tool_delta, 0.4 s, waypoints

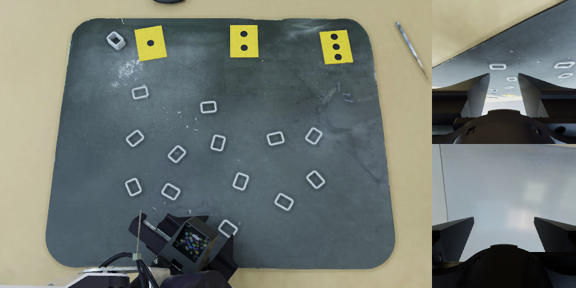R 350 532 244, 18 -2 98, -98 12 18, 88. L -7 675 123, 43 69 58, -80 -1 60, 40. Camera 706, -1 94 35, 100 1 0

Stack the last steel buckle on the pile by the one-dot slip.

L504492498500499500501
